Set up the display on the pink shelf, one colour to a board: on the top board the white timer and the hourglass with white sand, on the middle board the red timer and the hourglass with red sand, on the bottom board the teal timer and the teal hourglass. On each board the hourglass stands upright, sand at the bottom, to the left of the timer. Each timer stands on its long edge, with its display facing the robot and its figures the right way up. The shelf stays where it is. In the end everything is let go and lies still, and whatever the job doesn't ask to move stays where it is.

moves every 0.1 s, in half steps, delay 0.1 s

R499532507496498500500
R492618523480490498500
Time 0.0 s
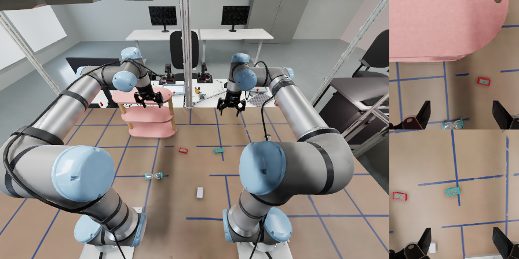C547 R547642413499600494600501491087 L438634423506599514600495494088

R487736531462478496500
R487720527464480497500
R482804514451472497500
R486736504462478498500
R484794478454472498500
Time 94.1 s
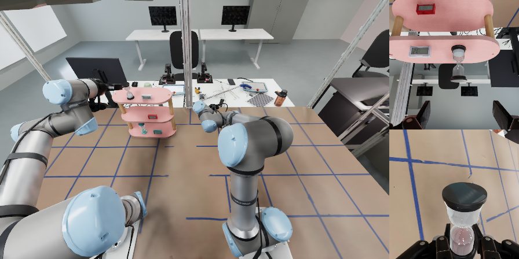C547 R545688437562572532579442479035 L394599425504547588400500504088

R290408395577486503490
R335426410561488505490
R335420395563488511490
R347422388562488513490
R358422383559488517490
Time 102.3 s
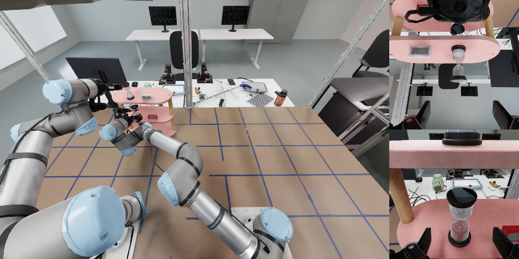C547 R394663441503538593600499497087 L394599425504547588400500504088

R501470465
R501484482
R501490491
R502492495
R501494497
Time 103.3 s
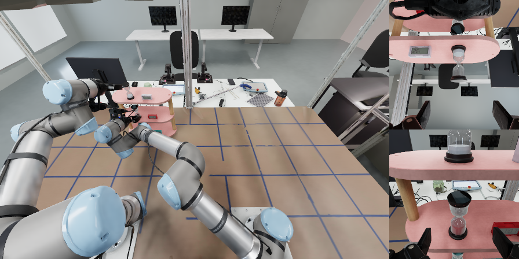C547 R394659437503537593600500497087 L394599425504547588400500504088

hold
hold
hold
hold
hold
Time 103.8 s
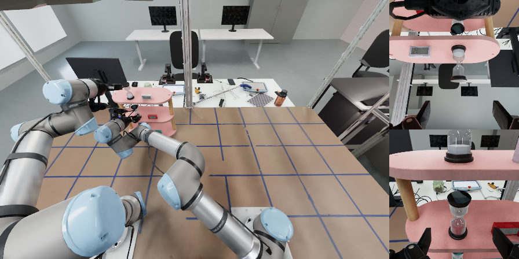C547 R394659437503537593600500497087 L394599425504547588400500504088

hold
hold
hold
hold
hold
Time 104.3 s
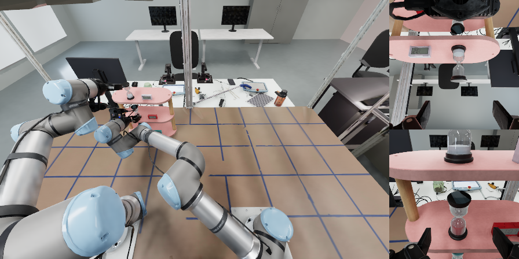C547 R394659437503537593600500497087 L394599425504547588400500504088

done
